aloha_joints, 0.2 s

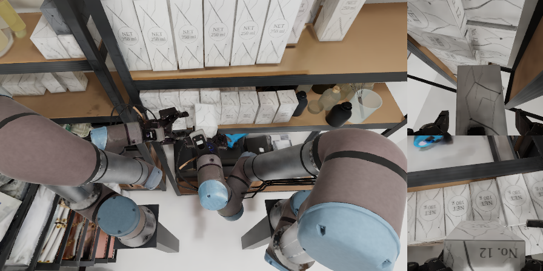R joints 146 -84 146 -210 -138 36, 294 19 167, 94 5 -35, 1 99 16, 78. L joints 60 -87 158 -232 -128 89, 311 82 179, 32 -91 -26, 31 -16 94, 87. Camera -147 26 876, 50 0 -86, -4 -100 -2
[1.042, -1.514, 2.761, -4.055, -2.236, 1.558, 1.00, 2.552, -1.467, 2.555, -3.667, -2.414, 0.627, 0.89]

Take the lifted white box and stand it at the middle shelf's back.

[0.899, -1.447, 2.735, -4.110, -2.097, 1.485, 1.00, 2.552, -1.469, 2.556, -3.668, -2.414, 0.626, 0.69]
